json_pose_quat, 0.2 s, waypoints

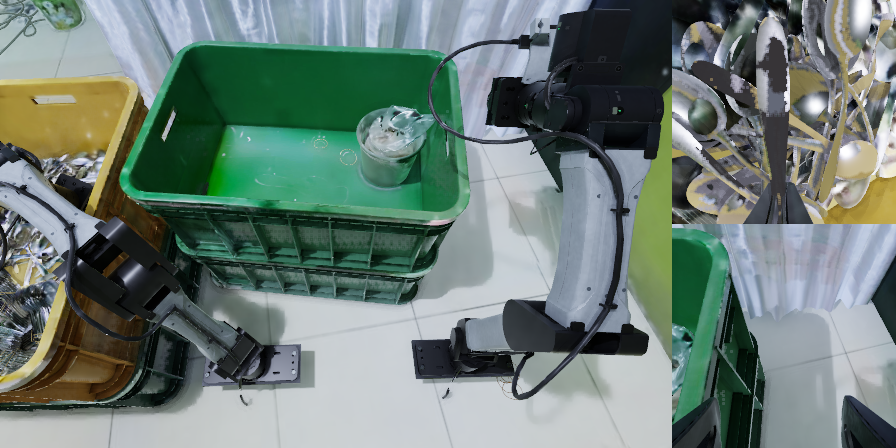R 330 -254 522, 78 -6 -62, -8 -100 0, 59. L 272 531 314, 33 4 -94, 87 -40 29, 5. Camera -120 33 941, 48 0 -87, -3 -100 -2
{"right": {"position": [0.330, -0.254, 0.522], "rotation": [0.018, 0.900, -0.035, 0.434], "gripper": 0.059}, "left": {"position": [0.272, 0.531, 0.314], "rotation": [0.074, 0.822, 0.544, 0.153], "gripper": 0.005}}

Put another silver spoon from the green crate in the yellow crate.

{"right": {"position": [0.330, -0.253, 0.522], "rotation": [0.018, 0.900, -0.035, 0.435], "gripper": 0.060}, "left": {"position": [0.272, 0.533, 0.300], "rotation": [0.086, 0.819, 0.550, 0.142], "gripper": 0.000}}
